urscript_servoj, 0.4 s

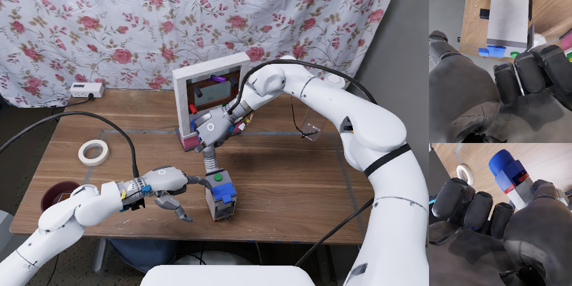R joints 38 -26 -96 -68 -84 60 -44, 523 30 226, 30 14 -94, 32 -95 -4, 37, tips -41 -144 234, -38 -193 236, -13 -144 135, 8 -147 132, 29 -154 129. L joints 85 61 -11 -134 9 -17 -23, 318 61 226, -14 -48 -86, 88 -45 11, 92, tips -72 115 224, -75 225 222, -25 147 126, -5 153 128, 13 161 121. Camera -9 17 968, 59 -1 -81, 1 -100 2
servoj([0.6652, -0.4536, -1.6802, -1.1807, -1.4640, 1.0406, -0.7735]) # right
rq_move(154) # right
set_thumb([-0.041, -0.144, 0.234]) # right
set_index([-0.038, -0.193, 0.236]) # right
set_middle([-0.013, -0.144, 0.135]) # right
set_ring([0.008, -0.147, 0.132]) # right
set_little([0.029, -0.154, 0.129]) # right
servoj([1.4857, 1.0604, -0.1880, -2.3454, 0.1553, -0.3016, -0.4095]) # left
rq_move(12) # left
set_thumb([-0.072, 0.115, 0.224]) # left
set_index([-0.075, 0.225, 0.222]) # left
set_middle([-0.025, 0.147, 0.126]) # left
set_ring([-0.005, 0.153, 0.128]) # left
set_little([0.013, 0.161, 0.121]) # left

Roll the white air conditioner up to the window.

servoj([0.6676, -0.4542, -1.6882, -1.1823, -1.4625, 1.0366, -0.7778]) # right
rq_move(255) # right
set_index([-0.038, -0.192, 0.235]) # right
set_middle([-0.013, -0.144, 0.134]) # right
servoj([1.1732, 1.1844, 0.0329, -2.3971, 0.2523, -0.3101, -0.4636]) # left
rq_move(5) # left
set_thumb([-0.072, 0.116, 0.224]) # left
set_index([-0.075, 0.224, 0.222]) # left
